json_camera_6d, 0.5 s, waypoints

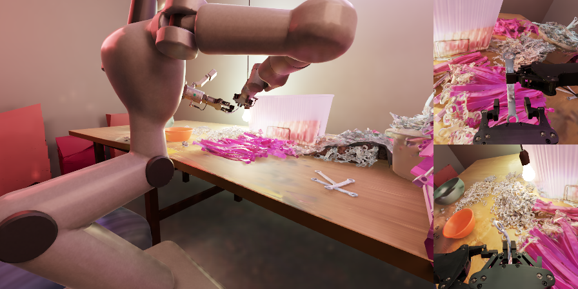R 109 -188 1007, -13 16 98, 93 35 6, 5. L 60 -166 1001, 93 35 6, 13 -16 -98, 43. Camera 244, 0 -98 -20
{"right": {"position": [0.109, -0.188, 1.007], "rotation": [0.332, -0.923, 0.195, 0.935, 0.350, 0.064], "gripper": 0.005}, "left": {"position": [0.060, -0.166, 1.001], "rotation": [0.335, -0.922, 0.194, 0.126, -0.160, -0.979], "gripper": 0.043}}

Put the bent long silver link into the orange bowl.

{"right": {"position": [0.110, -0.188, 1.007], "rotation": [0.332, -0.923, 0.195, 0.935, 0.350, 0.065], "gripper": 0.000}, "left": {"position": [0.085, -0.156, 1.002], "rotation": [0.335, -0.922, 0.195, 0.125, -0.161, -0.979], "gripper": 0.044}}
